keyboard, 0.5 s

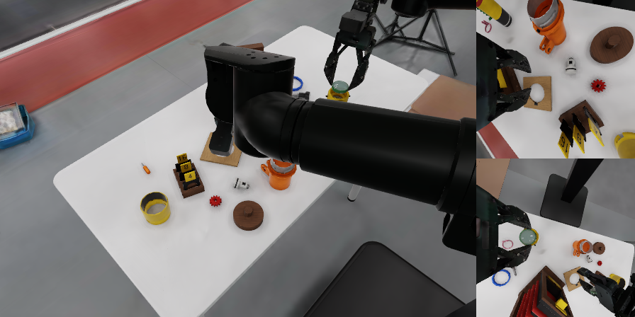R 283 599 753, -12 96 -24, -86 1 51, 45. L -6 733 661, 6 97 25, -97 0 24, 45. Camera 789, 0 77 63, 100 0 0

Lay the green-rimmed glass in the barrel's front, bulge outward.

R> d1 f7 x45 L> x1
